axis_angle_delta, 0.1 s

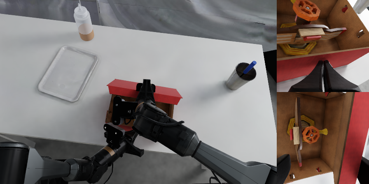R 246 5 226, 51 7 -86, 85 7 52, 86. L 184 15 82, 71 -52 -48, -37 -85 38, 0. Camera -2 14 851, 42 2 -91, 14 -99 5

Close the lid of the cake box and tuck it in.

right position: -1.7 -0.6 2.7; rotation: 0.82 -0.49 -0.28 3.6; gripper: 8.6
left position: 0.1 0.1 0.0; rotation: -0.58 -0.13 0.80 0.4
